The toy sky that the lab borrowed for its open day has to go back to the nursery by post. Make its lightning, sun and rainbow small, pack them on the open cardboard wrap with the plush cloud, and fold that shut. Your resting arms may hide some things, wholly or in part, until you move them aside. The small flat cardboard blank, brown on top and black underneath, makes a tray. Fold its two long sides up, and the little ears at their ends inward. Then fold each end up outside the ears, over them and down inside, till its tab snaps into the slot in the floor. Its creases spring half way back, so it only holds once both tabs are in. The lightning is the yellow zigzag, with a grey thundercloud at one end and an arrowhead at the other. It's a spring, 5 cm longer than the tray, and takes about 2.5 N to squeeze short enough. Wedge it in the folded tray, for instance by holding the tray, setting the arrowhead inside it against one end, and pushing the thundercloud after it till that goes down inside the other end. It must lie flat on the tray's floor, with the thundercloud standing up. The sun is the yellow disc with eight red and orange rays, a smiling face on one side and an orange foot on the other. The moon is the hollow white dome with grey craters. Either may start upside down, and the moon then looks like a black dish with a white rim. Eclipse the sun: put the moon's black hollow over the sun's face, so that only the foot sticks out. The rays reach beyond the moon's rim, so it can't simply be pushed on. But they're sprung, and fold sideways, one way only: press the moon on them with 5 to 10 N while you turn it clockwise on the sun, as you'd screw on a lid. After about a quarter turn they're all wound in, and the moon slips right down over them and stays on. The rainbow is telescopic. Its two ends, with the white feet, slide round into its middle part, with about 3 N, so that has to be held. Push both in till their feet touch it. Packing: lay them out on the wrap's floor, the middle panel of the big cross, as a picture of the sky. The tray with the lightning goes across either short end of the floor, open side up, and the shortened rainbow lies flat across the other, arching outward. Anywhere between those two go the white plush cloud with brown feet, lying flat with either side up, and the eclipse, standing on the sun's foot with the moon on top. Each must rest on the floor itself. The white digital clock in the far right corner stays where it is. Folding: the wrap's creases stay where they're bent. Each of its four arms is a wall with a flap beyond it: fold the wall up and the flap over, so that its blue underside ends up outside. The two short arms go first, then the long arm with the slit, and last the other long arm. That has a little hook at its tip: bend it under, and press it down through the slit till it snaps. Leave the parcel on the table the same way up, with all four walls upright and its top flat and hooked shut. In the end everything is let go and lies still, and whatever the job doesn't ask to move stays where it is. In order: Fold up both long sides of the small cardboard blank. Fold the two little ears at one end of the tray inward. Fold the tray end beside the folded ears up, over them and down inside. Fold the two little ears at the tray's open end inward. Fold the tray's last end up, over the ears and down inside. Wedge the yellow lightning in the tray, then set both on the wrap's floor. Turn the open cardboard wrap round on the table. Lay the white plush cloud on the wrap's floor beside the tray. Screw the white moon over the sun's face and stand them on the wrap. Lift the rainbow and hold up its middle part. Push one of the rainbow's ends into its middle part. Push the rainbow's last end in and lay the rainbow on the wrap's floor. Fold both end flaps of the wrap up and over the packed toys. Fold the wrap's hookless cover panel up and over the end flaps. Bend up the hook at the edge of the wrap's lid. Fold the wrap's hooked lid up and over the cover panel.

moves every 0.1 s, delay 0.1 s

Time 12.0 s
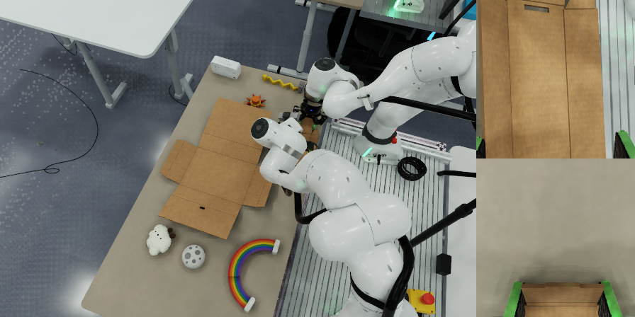C559 R577793464501600500596500472055e673667431 L567787428545584531589462473090e572677311

L508508496504500516500
L505507497504499516500
L504507498504500516500
L504507497504500516500
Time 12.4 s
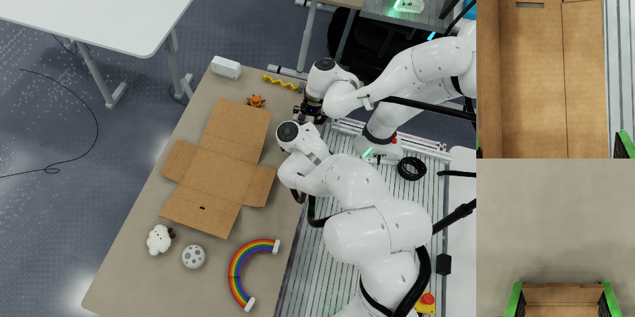C559 R577793464501600500596499472055e673667431 L570790428524590537595487471090e579673307

L504507497504499516500
L501500498505499517500
L498492499505500517500
Re501503494 L496486499504500517500
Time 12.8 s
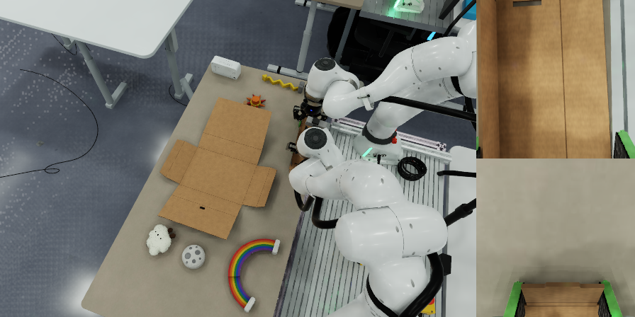C559 R577793464501600500596499471055e673667430 L571790428503590545595512470090e585671305

Re500503493 L495487499504499518500
L500491499505499518500
L505493498506499518500
L506496497505499517500
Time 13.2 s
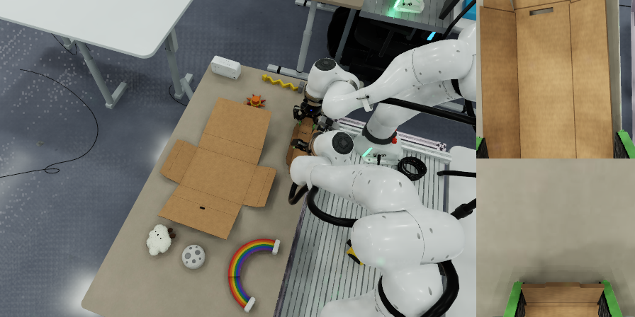C559 R577793464500600501596500471055e673667429 L571785427481584550589537472090e594670302

L507497498505499517500
L505505499504499511500
L501511501502499504500
L494508501
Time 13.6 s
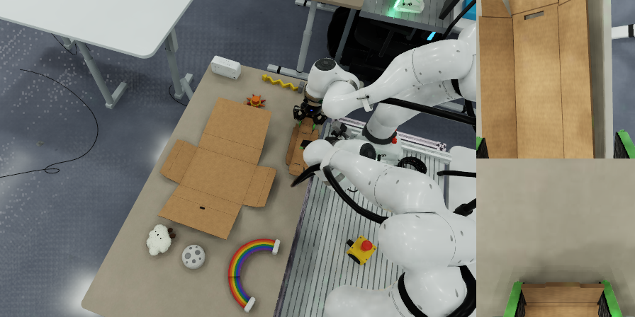C559 R577793464501600500596500471055e673667429 L574788426468578553582551475090e604671302

L496500501
L496497503
L489499503
L484497506500500499500
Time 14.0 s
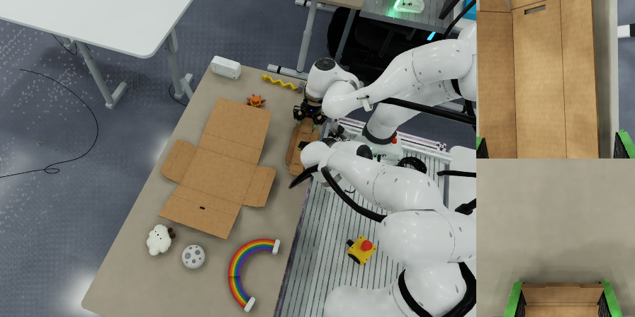C559 R577793464501600500596500471055e673667429 L571788426468578553582551475090e603672304

Re500502494 L485496506499500497500
Re500503494 L487500505497500491500
R502501500 L487502504496500486500
R502500500 L490506503495501486500
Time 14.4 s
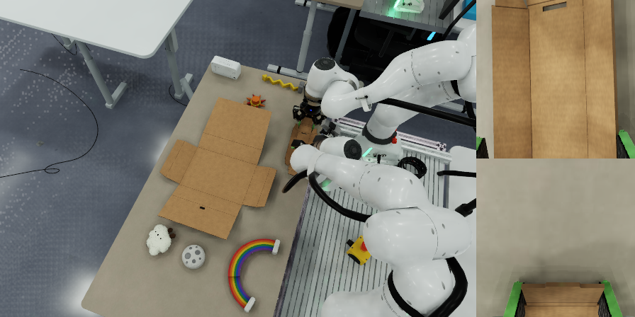C559 R576793464500600500596500471055e673668428 L566787428477583551588540474090e594671305

R502500500 L495505503496501489500
L497506504496501488500
L498507503496500486500
L496509502495500484500
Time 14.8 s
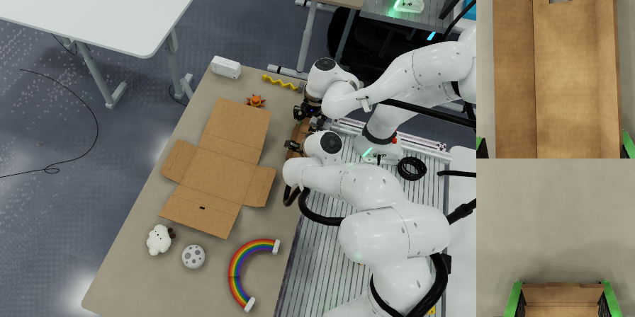C559 R577793464501600500596499472055e673668427 L564790428493588546594522472090e583672306

L499510503495501484500
L501510503495501483500
Re500503494 L502504501498501490485
Re500503493 L504499499500501497485
